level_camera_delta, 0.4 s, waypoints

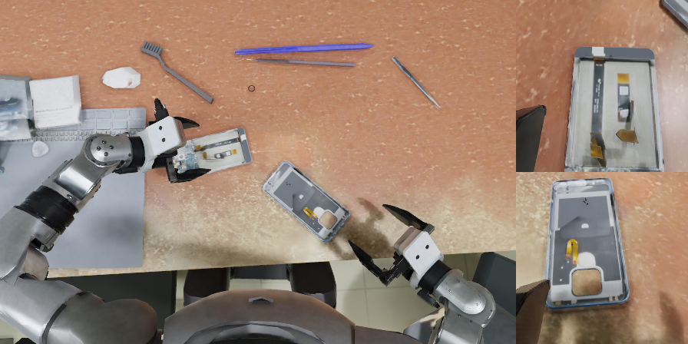R 185 613 -1, -59 53 60, 72 1 69, 81. L -111 629 139, 76 62 18, 25 -2 -97, 80. Camera 703, -1 99 15, 100 1 0

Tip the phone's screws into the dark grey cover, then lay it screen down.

R500500500500500500500 L501493504502500497501
